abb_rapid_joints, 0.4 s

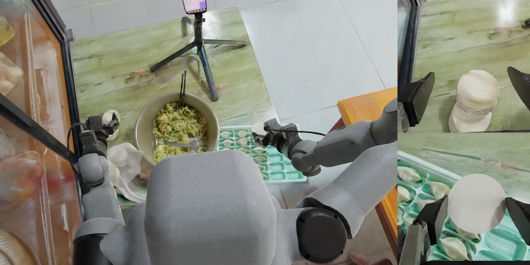R joints -142 -36 43 113 96 23 24, 407 -251 80, 58 24 -78, 38 -92 0, 65. L joints 76 -85 -46 -109 -1 37 15, 500 333 133, 82 4 -57, 5 -100 0, 77. Camera -22 11 1300, 34 -2 -94, -9 -100 -1
T_ROB_R: MoveAbsJ [-142.2,-35.9,43.0,112.9,95.6,23.4,23.5], vmax, fine, tool0;
T_ROB_R: g_MoveTo 65.4;
T_ROB_L: MoveAbsJ [76.3,-85.5,-45.9,-109.1,-0.9,37.4,14.8], vmax, fine, tool0;
T_ROB_L: g_MoveTo 76.9;

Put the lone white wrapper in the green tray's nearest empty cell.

T_ROB_R: MoveAbsJ [-143.3,-29.8,39.3,118.8,89.3,26.9,30.6], vmax, fine, tool0;
T_ROB_R: g_MoveTo 64.0;
T_ROB_L: g_MoveTo 77.1;
